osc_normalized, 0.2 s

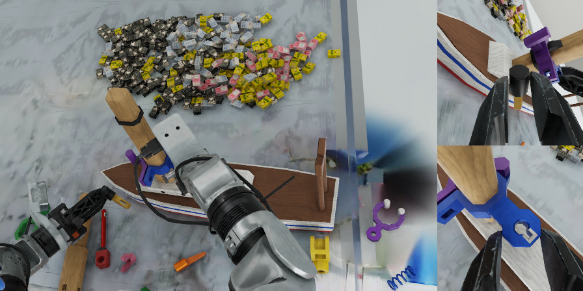R 366 42 103, 54 46 -70, 65 -76 0, 30. L 313 188 90, 83 -50 -23, -10 -55 83, 16. Camera 0 -198 717, 53 25 -81, 14 -97 -21

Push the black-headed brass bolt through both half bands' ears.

[0.000, 0.000, 0.000, 0.000, 0.000, 0.000, 1.00, 0.040, -0.004, 0.009, -0.200, 0.018, 0.100, 1.00]
